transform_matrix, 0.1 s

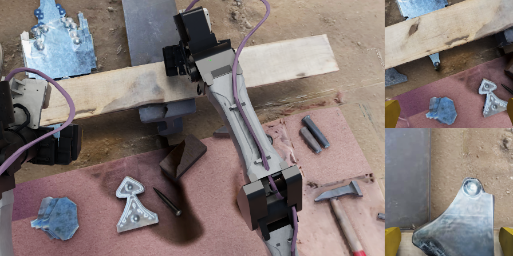R 532 32 140, 51 14 -85, 27 -96 0, 88. L 276 276 292, 46 0 -89, 2 -100 1, 94. Camera 63 -9 1063, 31 3 -95, 11 -99 0
right matrix: 0.817 0.267 0.510 0.532 0.227 -0.964 0.140 0.032 0.529 0.001 -0.848 0.140; gripper: 0.088
left matrix: 0.887 0.017 0.461 0.276 0.018 -1.000 0.002 0.276 0.461 0.007 -0.887 0.292; gripper: 0.094

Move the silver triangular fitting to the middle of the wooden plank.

right matrix: 0.841 0.260 0.475 0.528 0.236 -0.965 0.110 0.028 0.487 0.020 -0.873 0.115; gripper: 0.082
